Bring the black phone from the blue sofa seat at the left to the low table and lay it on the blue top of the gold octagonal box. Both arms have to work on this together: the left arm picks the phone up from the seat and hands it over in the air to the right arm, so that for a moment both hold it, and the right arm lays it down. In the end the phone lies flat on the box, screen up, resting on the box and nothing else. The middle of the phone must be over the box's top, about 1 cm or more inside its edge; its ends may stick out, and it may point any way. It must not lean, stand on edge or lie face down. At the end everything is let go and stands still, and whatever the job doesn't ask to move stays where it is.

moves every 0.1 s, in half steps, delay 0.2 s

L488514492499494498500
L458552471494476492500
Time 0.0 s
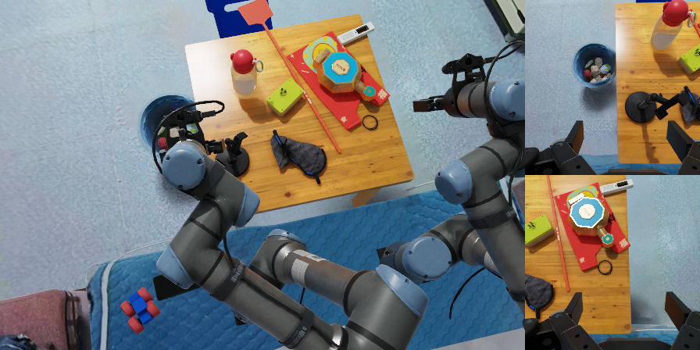C572 R608736378489588546598501521088 L457734346489587548598501520088

L419608435488450484500
L391662395482424476500
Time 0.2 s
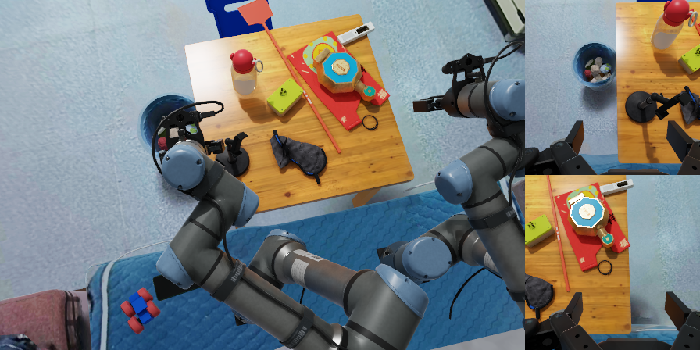C572 R608736378489588546598501521088 L454737344489588546597499525088

L386702355478406469500
L403728324477392464500
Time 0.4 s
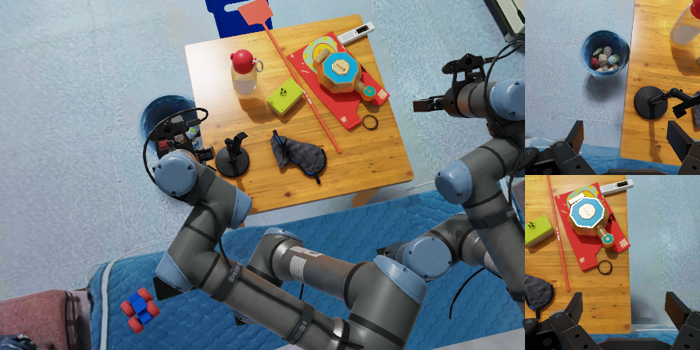C572 R608736378489588546598501521088 L445751336486591539589495545088

L438738303478386462500
L481738301478384462500
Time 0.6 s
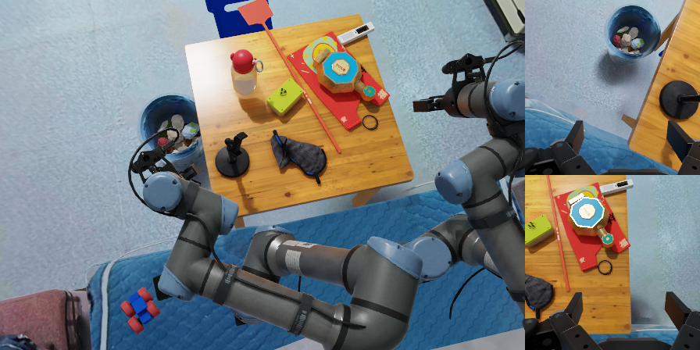C572 R608736378489588546598501521088 L435771321485595527568490572088

L522722315480388463500
L553698345483396466500
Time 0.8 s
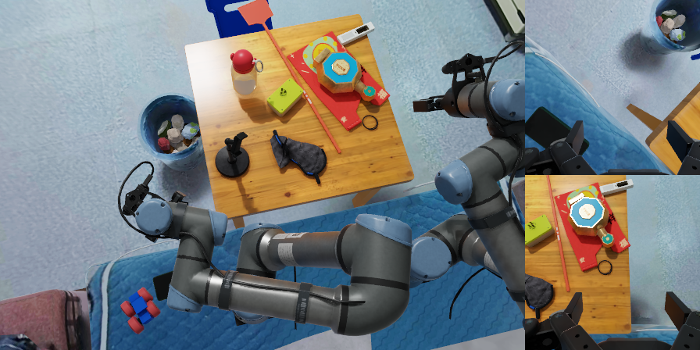C572 R608736378489588546598501521088 L432793302489598515536490593088

L569664378486410471500
L566622417490432478500
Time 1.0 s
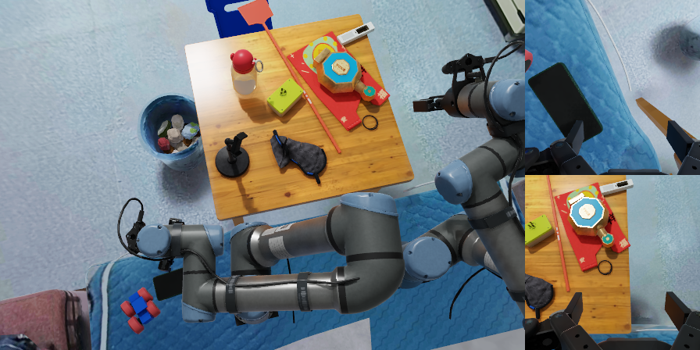C572 R608736378489588546598501521088 L436813287497600507502493600088

L547574453494458486500
L522532481498482493500
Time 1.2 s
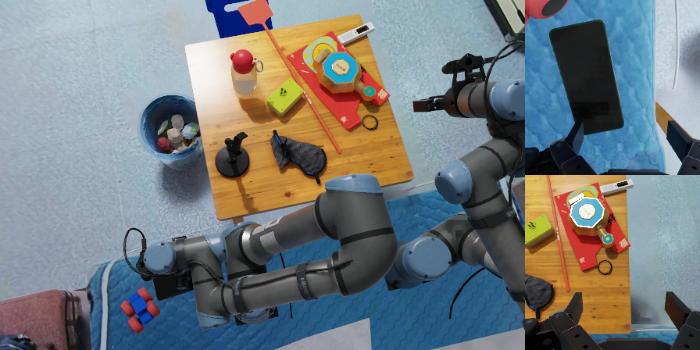C572 R608736378489588546598501521088 L443825278504600503477498597088

L506508495
hold
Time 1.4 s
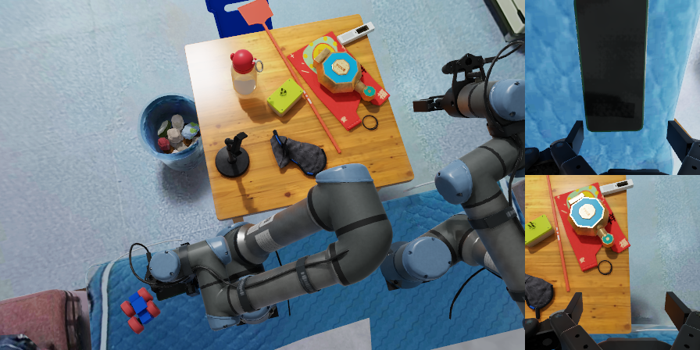C572 R608736378489588546598501521088 L445829276507600502469500595088

hold
hold
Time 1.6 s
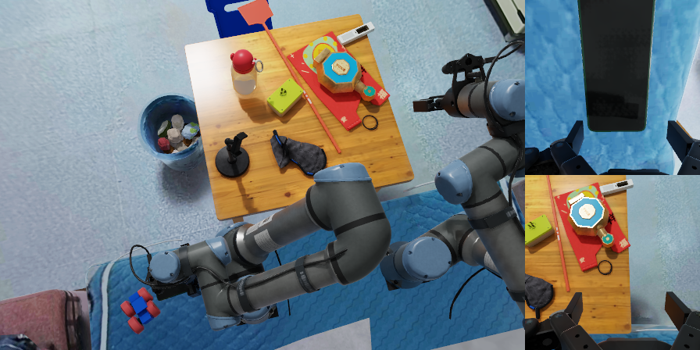C572 R608736378489588546598501521088 L445829276507600502469500595088

L499508496
L500514494
L500520492
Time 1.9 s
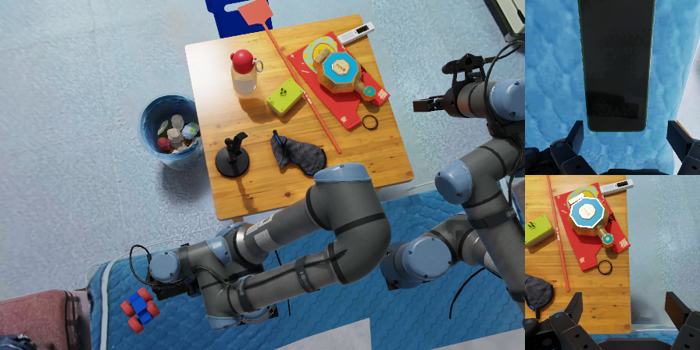C572 R608736378489588546598501521088 L445829275507600502469500595088

L502518494
L502516494
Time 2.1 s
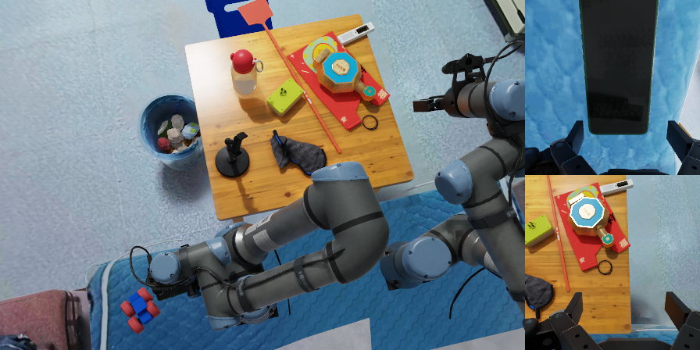C572 R608736378489588546598501521088 L445831275507600502469500595088

L502514494
L500512494
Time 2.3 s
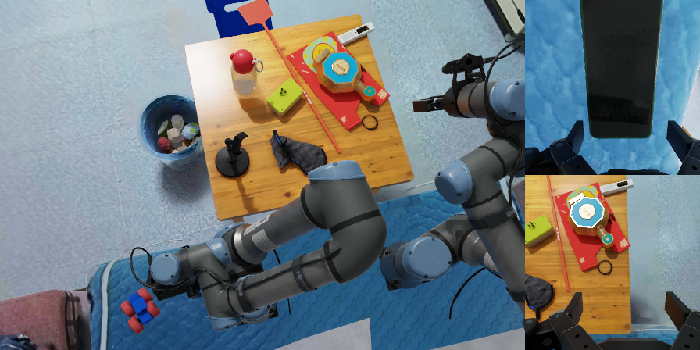C572 R608736378489588546598501521088 L445833274507600502469500595088

L499510496
L501510498
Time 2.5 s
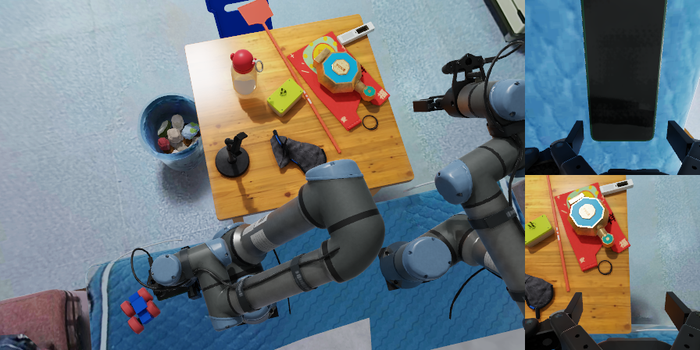C572 R608736378489588546598501521088 L445834274507600502469500595088

L502510501
L502510501
